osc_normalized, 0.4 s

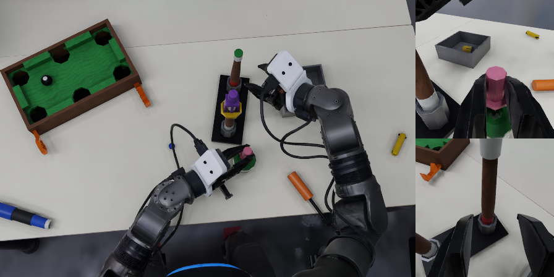R 411 -129 121, 60 63 -49, 73 -69 1, 37. L 274 -96 81, 45 -88 -16, -89 -45 1, 16. Camera 75 -3 946, 26 -3 -96, -10 -100 0

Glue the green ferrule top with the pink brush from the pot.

[0.000, 0.000, 0.000, 0.000, 0.000, 0.000, 0.08, -0.002, 0.003, -0.098, 0.000, 0.000, 0.000, 1.00]
